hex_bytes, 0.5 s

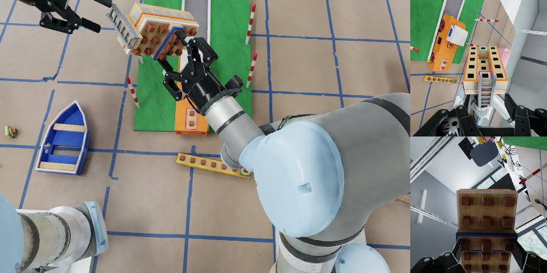R -72 552 450, -61 -15 78, -55 79 -28, 77. L -196 465 453, 82 57 -3, 55 -79 28, 59. Camera 900, 1 92 39, 100 -1 0

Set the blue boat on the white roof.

7D17AF7E979680D80C91380178874B8587F680950B
